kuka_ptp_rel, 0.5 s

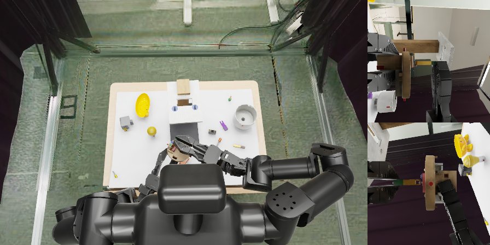R joints -59 -62 120 -123 134 36 21, 303 26 283, 48 88 1, -87 47 16, 11. L joints 3 41 -66 -84 -1 -54 43, 285 51 174, 85 -49 18, -49 -87 -2, 28. Camera 3 16 1334, 34 -1 -94, -2 -100 1

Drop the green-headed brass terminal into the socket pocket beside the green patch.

R: PTP_REL {A1 1.82, A2 1.96, A3 -0.44, A4 2.14, A5 1.47, A6 1.80, A7 1.44}
R: GRIP(0.0)
L: GRIP(14.1)
